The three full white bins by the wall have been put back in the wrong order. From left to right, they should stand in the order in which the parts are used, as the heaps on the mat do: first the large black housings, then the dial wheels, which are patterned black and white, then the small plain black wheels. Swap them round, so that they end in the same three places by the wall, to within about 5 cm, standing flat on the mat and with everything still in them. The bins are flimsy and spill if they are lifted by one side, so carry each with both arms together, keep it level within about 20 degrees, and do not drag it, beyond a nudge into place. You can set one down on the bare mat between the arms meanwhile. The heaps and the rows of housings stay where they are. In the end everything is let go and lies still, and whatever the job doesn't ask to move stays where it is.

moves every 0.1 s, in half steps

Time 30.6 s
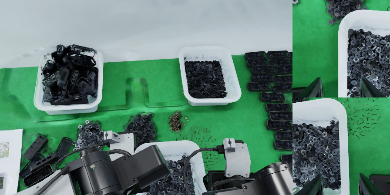C558 R539660288480589541598520506042 L490663292513592537598483508045

R508508505504500496500 L506494501504502496500
R506504505 L506494501505500494500
R504502502 L506494501505500494500
L506494501504500496500
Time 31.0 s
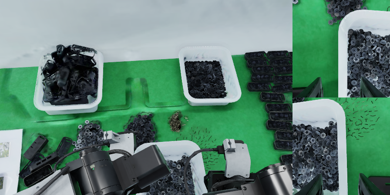C558 R540661288480589542598519506042 L490663292513592537598483508045

L506494501504500496500
R496528504 L512518503505500494500
R490554503 L518542504507500495500
R487576505502498496500 L518564504
R489584505503498494500 L516572502
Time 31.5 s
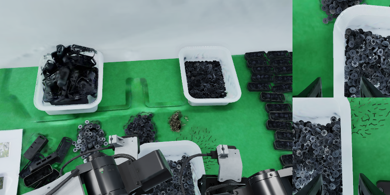C558 R536670288477588542597522507042 L492671293515591538598481508045

R493580505503498492500 L514570501
R497572506503498492500 L512564499
R499554506503498492500 L510546501
R501540508501500492500 L508532501
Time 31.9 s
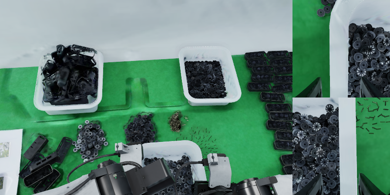C558 R535681288478588542598521508042 L494682293514592538598482508045

R503522508501500494500 L508514501
R503512506 L506502501
R508506503500498496460 L502496500504500496460
R512504503500500496460 L498494500504500496460
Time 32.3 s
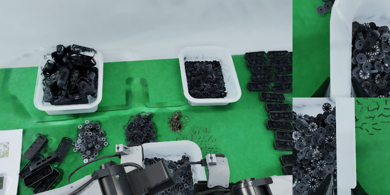C558 R534683288478588542598520508011 L495684293514592538598481508012

R512504503500500496481 L498494500504502496478
R516506504501500494500 L490498499
R516506504501500494500 L490500499
R515506506501500494500 L490500499
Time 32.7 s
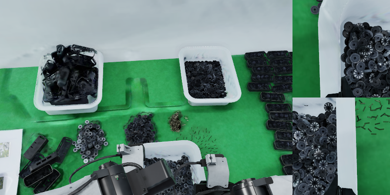C558 R534683288478588542597521508002 L496683293516591538598480508002

R515506506501500492499 L488500499504500504499
R516506504501500492499 L488500499504500504499
R514506503501500492499 L490500499506500505499
R514506503501502494499 L490500499
R515506506501502494499 L488500499
R515506506501502492499 L488498501
R515506506501500492499 L488500501
R514506503501500492499 L488500501
R514506503501500492499 L488500501
R516506504501500494499 L488500501
R516506504501502494499 L488500501
R515506506501502492499 L488500501
R515506506501502492499 L488500501
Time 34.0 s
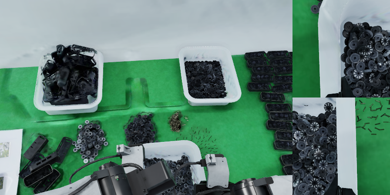C558 R534683288478588542597521509002 L496683292516591538597479508002

R515506506501502494499 L488500503
R514506503501502494499 L488500503
R516506504501502494499 L488500503
R514486503500502496499 L488482501502500502499
R512464501500502500499 L488464499500500500499
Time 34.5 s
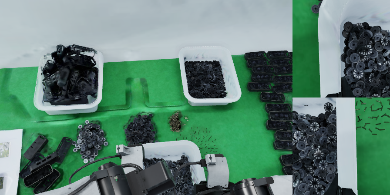C558 R534682288477588542597521509002 L495682292517591538597479508002

R512440501 L492440499
R512428503 L492428501
R510434505 L492432503
R510442505 L492442503
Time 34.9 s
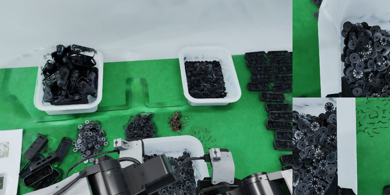C558 R534671288476588541597522510002 L495672292518591537597478508002

R510464505 L492462503
R510478505 L493476505
R510488505 L493486505
R512490505 L493486505
R510490505 L493486505
R510490505 L493486505
R510490505 L493486505
R510490505 L493486505
R503476525 L485472525
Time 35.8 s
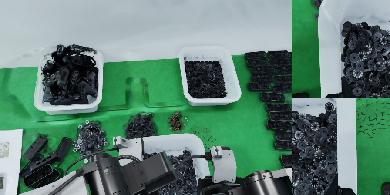C558 R534669288476588541597522510002 L495669292518591537597478508002

R495462544 L477458544504502502499
R481458580 L463454583
R473462606 L450458607
R468466627 L446466627504504500499
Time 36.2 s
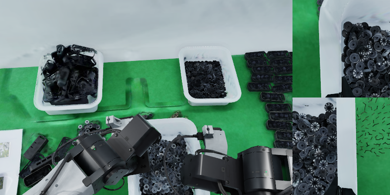C558 R529665300476588540597523508002 L490665304518592535597478508002

R469468637 L445466637506504501499
R472472644505500494499 L446470643508504501499
R478472649507500495499 L450470648508504501499
R484474653507500495499 L454474652508504503499
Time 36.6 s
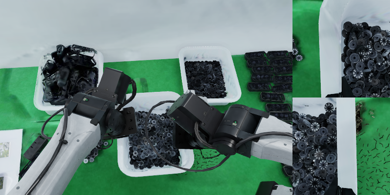C558 R522664322477590538597522507002 L483664326518593532597478508002

R489472658509500495499 L455472656510502503499
R493474660508500497499 L461472661512500503499
R497474663510500497499 L460472663512500503499
R498476667510500497499 L462474665514500503499
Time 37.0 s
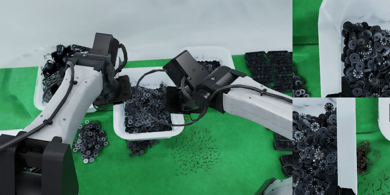C558 R518664345477590537597522506002 L479664350519593530597478508002

R500478669510500497499 L462476667514500503499
R501502661510500497499 L463502657514498503499
R502526651510500499499 L464524649514498503499
R506556613508500499499 L468556611512498503499
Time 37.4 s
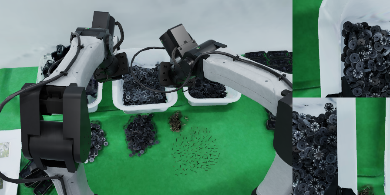C558 R516669368478590538598521507002 L477670372519593532597478508002

R511572584508500499499 L471572581510500503499
R514564554 L474564552510500503499
R516562534 L478562532506500503499
R520550520 L480552518
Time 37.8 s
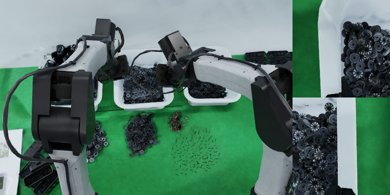C558 R515681375477589540597521508002 L476681379518592534597478507002

R520540518 L480542516
R520530518 L480532516
R520534518 L480536514
R521532514 L481532510
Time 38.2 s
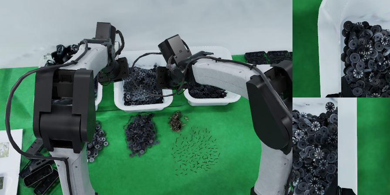C558 R514683376477588542597521509002 L476683380518592536597478506002

R521530512 L481532508
R521530512 L481532508
R521530512 L481532508
R521530512 L481530508
R521530512 L481532508
R523530513 L481532508
R521530512 L481530508
R512516505496504500540 L490516503500498502540
R502502500496504500540 L498500500500498502540
R502500498496502500528 L500496502500500500529
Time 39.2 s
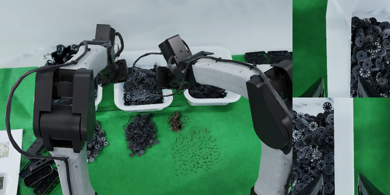C558 R515683375478588541598520508041 L474685379516593534598480508041

R500500502496502500506 L505488509504500498507
R504474496 L504462504506502497500
R507450487 L500438496506502497500
R513406473504500504500 L494394485511502495500
